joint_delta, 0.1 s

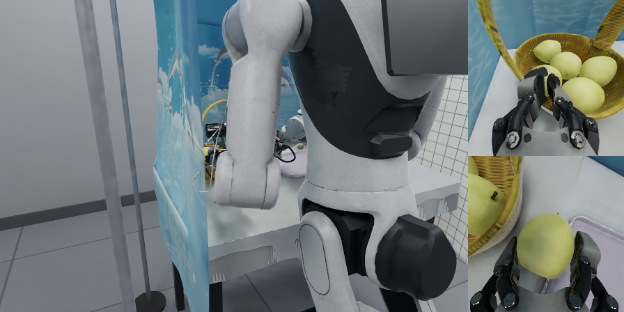R joints -75 -84 61 -89 -90 6 48, 489 -53 43, 69 21 -69, 40 -91 12, 80. L joints 101 -78 -70 -97 81 15 7, 437 178 108, 98 -10 -15, -10 -99 -1, 0. Camera -563 546 507, 85 -38 -35, -41 -91 0

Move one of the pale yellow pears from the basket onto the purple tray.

R498517513447511488539459 L501500500502499500498500
